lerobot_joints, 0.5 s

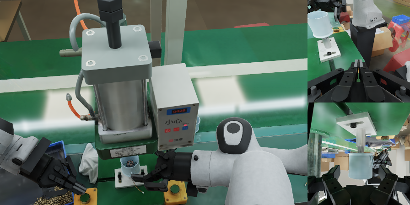R joints 74 -81 -112 -166 150 189 -128, 237 -24 161, 33 90 -28, -94 34 -2, 75. L joints -27 -6 46 -166 -38 111 117, 199 147 123, -35 -77 -53, -91 42 0, 1. Camera -147 -20 844, 66 -8 -75, -12 -99 0
{"right_j1.pos": 74.0, "right_j2.pos": -80.5, "right_j3.pos": -111.7, "right_j4.pos": -165.6, "right_j5.pos": 149.7, "right_j6.pos": 189.4, "right_j7.pos": -127.7, "right_grip.pos": 88, "left_j1.pos": -26.7, "left_j2.pos": -6.2, "left_j3.pos": 45.8, "left_j4.pos": -165.6, "left_j5.pos": -37.6, "left_j6.pos": 110.8, "left_j7.pos": 117.3, "left_grip.pos": 2}

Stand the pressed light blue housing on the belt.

{"right_j1.pos": 80.2, "right_j2.pos": -78.9, "right_j3.pos": -108.1, "right_j4.pos": -164.0, "right_j5.pos": 153.5, "right_j6.pos": 188.4, "right_j7.pos": -125.3, "right_grip.pos": 88, "left_j1.pos": -26.7, "left_j2.pos": -6.3, "left_j3.pos": 45.8, "left_j4.pos": -165.7, "left_j5.pos": -37.6, "left_j6.pos": 111.2, "left_j7.pos": 117.2, "left_grip.pos": 0}
